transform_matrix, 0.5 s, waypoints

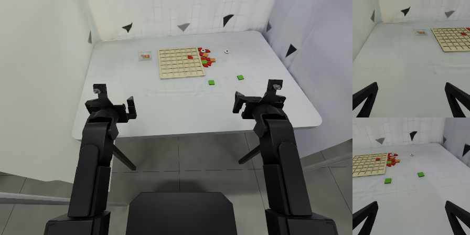R 556 -233 126, 94 -2 -33, -2 -100 -2, 99. L 549 233 109, 93 3 -38, 3 -100 1, 99. Base. Camera 220 24 555, 50 0 -87, 0 -100 0
right matrix: 0.330 -0.023 0.944 0.556 -0.025 -1.000 -0.016 -0.233 0.944 -0.018 -0.330 0.126; gripper: 0.099
left matrix: 0.375 0.030 0.927 0.549 0.018 -1.000 0.025 0.233 0.927 0.007 -0.375 0.109; gripper: 0.099
base: 0.000 0.000 0.000

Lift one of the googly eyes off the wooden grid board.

left matrix: 0.374 0.030 0.927 0.549 0.018 -1.000 0.025 0.233 0.927 0.007 -0.374 0.109
base: 0.025 -0.001 0.004
